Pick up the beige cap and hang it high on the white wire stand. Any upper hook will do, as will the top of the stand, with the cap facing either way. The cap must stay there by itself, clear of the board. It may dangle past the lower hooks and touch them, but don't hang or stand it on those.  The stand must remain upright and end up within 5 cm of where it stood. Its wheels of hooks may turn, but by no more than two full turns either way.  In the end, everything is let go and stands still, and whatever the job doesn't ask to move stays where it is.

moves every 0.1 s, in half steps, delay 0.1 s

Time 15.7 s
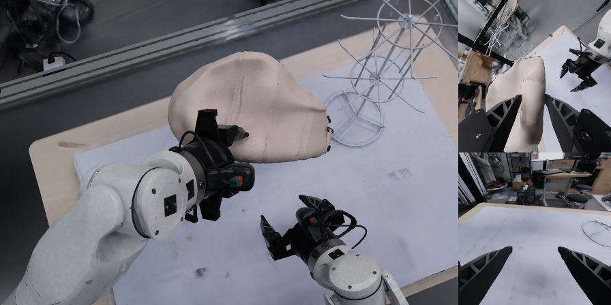C568 R524761329458558569586501551083e584712214 L507689330549570551504557418039e430692256

L549398502e503396564
L552402509e504386558
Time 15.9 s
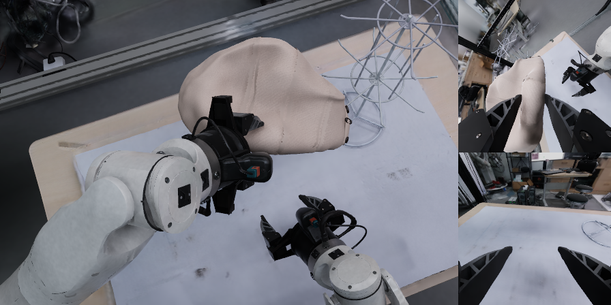C568 R524761329458558569586501551083e584712214 L512678330550570550503557418039e432683263

L557410525
L571420533
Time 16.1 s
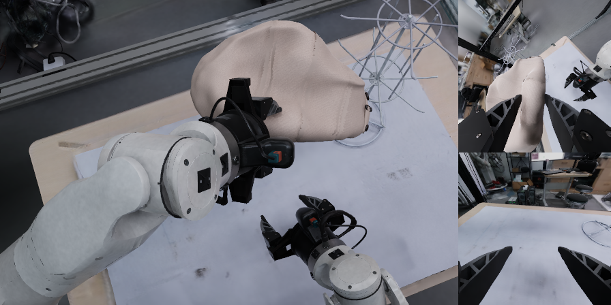C568 R524761329458558569586501551083e584712214 L518668331550570551503557418039e433673269

L568448538
L558468539e541438525
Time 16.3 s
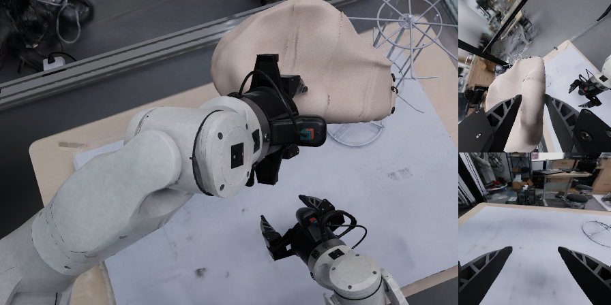C568 R524761329458558569586501551083e584712214 L525661334550570551503558418039e439665274

L553480544e535444520
L530486528
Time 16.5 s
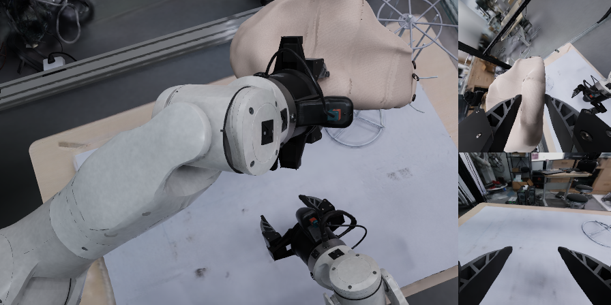C568 R524761329458558569586501551083e584712214 L531658338550570551503557418039e443660276

L534496528
L546498540
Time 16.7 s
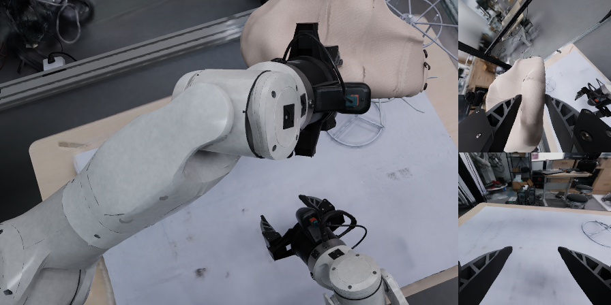C568 R524761329458558569586501551083e584712214 L535657341550570551503557418039e447656278

L560498545e555468512
L531498531e527472506
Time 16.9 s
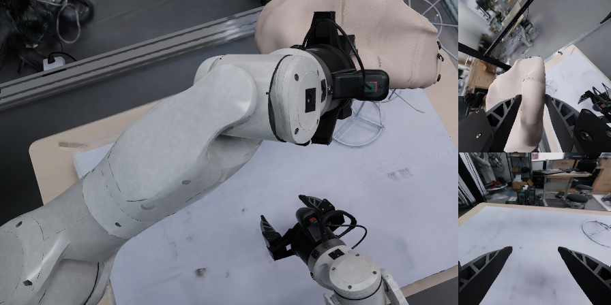C568 R524761329458558569586501551083e584712214 L540656345550570551503557418039e452655279

L530500533
L545504542
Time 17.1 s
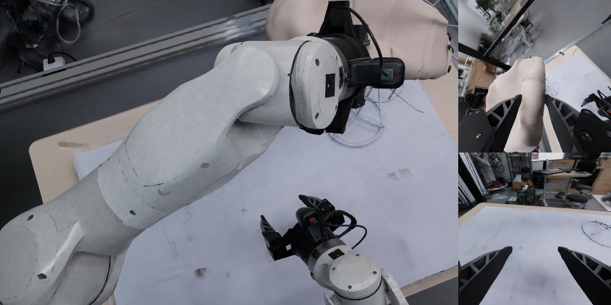C568 R524761329458558569586501551083e584712214 L543656348550570551503557418039e456652280

L557508546
L550510551
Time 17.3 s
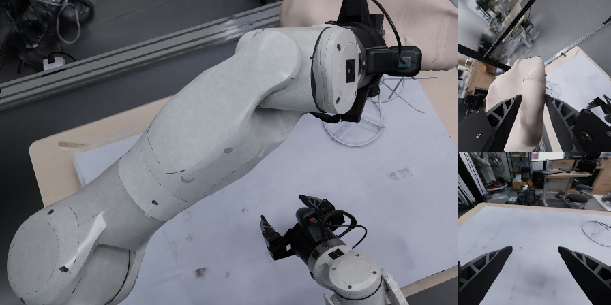C568 R524761329458558569586501551083e584712214 L549656352550570551502557418039e462650280

L550512551
L539510540
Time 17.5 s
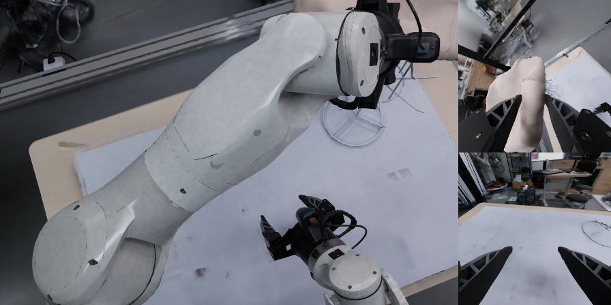C568 R524761329458558569586501551083e584712214 L555658357550570551502557418039e469649280

L532524536
L529538534e535492494
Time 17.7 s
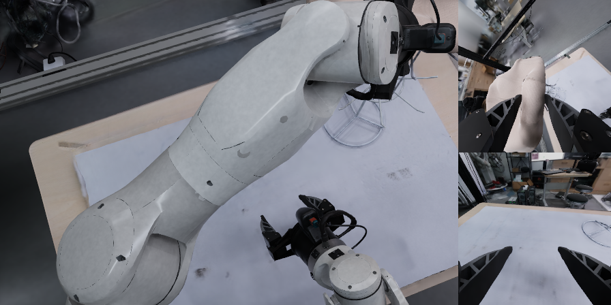C568 R524761329458558569586501551083e584712214 L559659361550570551502557418039e475647280

L522534522e521492496
L504532514
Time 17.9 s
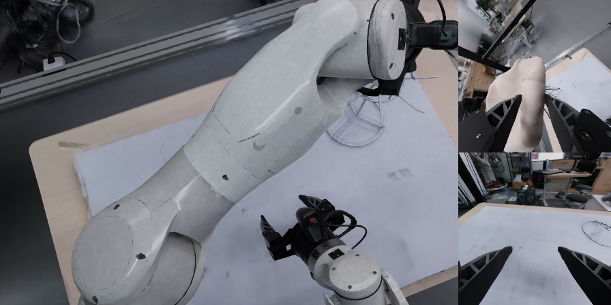C568 R524761329458558569586501551083e584712214 L562663364550570550503557418039e478647279

L503532506
L506536501
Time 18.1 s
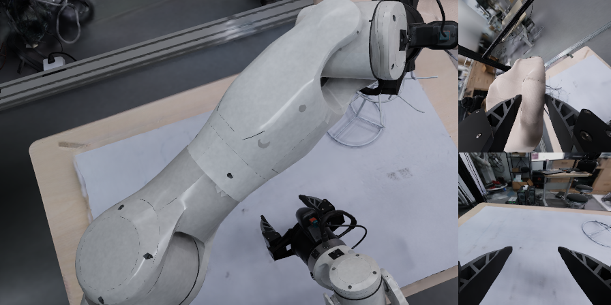C568 R524761329458558569586501551083e584712214 L562665365550570551503557418039e479647279

L503524502
L503520499
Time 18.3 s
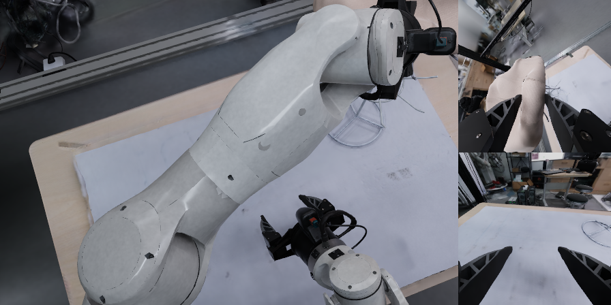C568 R524761329458558569586501551083e584712214 L563669365550570551503557418039e478649279

L500518500
L500516500e487498502
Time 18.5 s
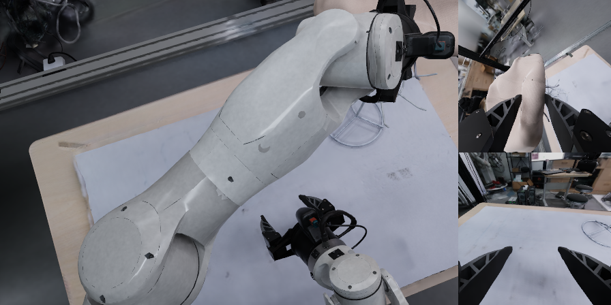C568 R524761329458558569586501551083e584712214 L563671365550570551503557418039e478650279

L500516500e487496502
L497514501
